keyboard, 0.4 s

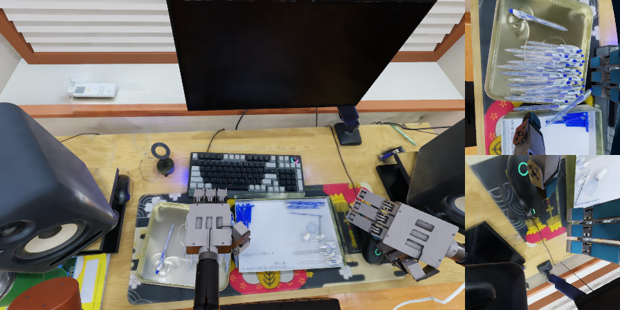R 416 637 136, 21 88 42, 53 26 -81, 41, tips -99 -61 139, -103 -117 138, -76 -132 134, -50 -148 131. L 11 680 118, 3 96 -28, -54 25 81, 133, tips -103 40 146, -151 195 133, -121 212 132, -89 225 132. Camera 722, 4 87 49, 100 -5 0

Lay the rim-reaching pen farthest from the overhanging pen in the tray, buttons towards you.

L> d10 f1 w1 i1 q5 l1 z2 middle -1 1 0 ring -2 3 -2
